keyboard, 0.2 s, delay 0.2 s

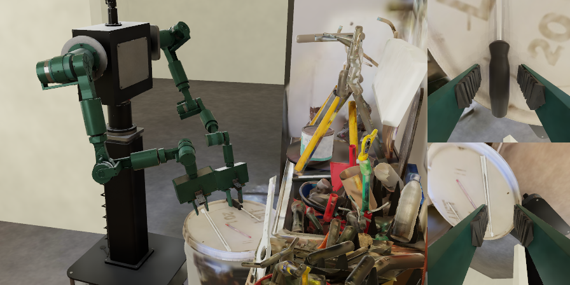R -47 858 1611, 17 96 23, -92 24 -31, 34. L 97 975 1901, 15 97 -18, -82 2 -57, 49. Camera 803, 0 34 94, 100 0 0

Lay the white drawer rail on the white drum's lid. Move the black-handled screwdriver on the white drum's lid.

L> r32 w10
